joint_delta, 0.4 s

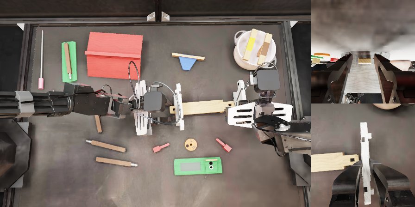R joints -6 -9 52 -41 52 109, 135 -243 70, 50 -1 -87, 4 -100 3, 10. L joints 19 26 30 40 -23 -24, 123 -33 19, 1 -82 -58, 100 1 -1, 35. Camera 4 -1 705, 20 1 -98, -1 -100 -1

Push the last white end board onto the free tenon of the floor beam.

R500506488502499500490 L500500500500500500501
